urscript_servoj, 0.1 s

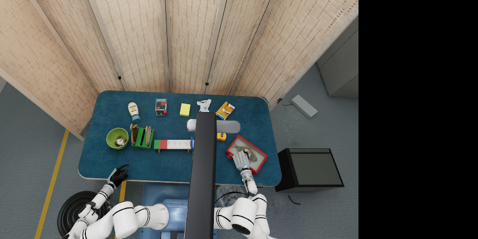R joints -29 -108 70 -99 -28 -9 -164, 335 -400 80, 18 -32 -93, 91 41 3, 19, tips -30 83 133, -35 117 132, -30 80 72, -46 84 67, -64 89 60. L joints 26 -81 -47 -84 -7 -33 18, 256 331 138, 64 -58 50, 67 11 -74, 52, tips 35 68 137, 39 135 135, 32 81 72, 49 85 65, 66 90 57. Camera 4 31 1297, 45 -1 -89, 2 -100 2
servoj([-0.5136, -1.8762, 1.2132, -1.7324, -0.4843, -0.1549, -2.8650]) # right
rq_move(205) # right
set_thumb([-0.030, 0.083, 0.133]) # right
set_index([-0.035, 0.117, 0.132]) # right
set_middle([-0.030, 0.080, 0.072]) # right
set_ring([-0.046, 0.084, 0.067]) # right
set_little([-0.064, 0.089, 0.060]) # right
servoj([0.4529, -1.4155, -0.8228, -1.4738, -0.1309, -0.5777, 0.3162]) # left
rq_move(116) # left
set_thumb([0.035, 0.068, 0.137]) # left
set_index([0.039, 0.135, 0.135]) # left
set_middle([0.032, 0.081, 0.072]) # left
set_ring([0.049, 0.085, 0.065]) # left
set_little([0.066, 0.090, 0.057]) # left

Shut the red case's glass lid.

servoj([-0.5243, -1.9095, 1.2243, -1.7152, -0.5287, -0.1784, -2.8597]) # right
rq_move(171) # right
set_index([-0.034, 0.117, 0.132]) # right
rq_move(96) # left
set_index([0.039, 0.134, 0.135]) # left
set_middle([0.032, 0.081, 0.071]) # left
